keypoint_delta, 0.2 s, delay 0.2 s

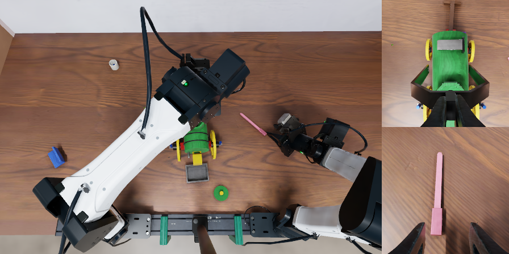R 286 741 249, -54 60 59, 71 -4 70, 33. L 9 514 255, -4 87 49, 100 2 5, 7. Camera 794, 0 94 34, 100 0 0

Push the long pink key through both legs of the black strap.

R487532507493502491500507497 L497513516497507487512508488
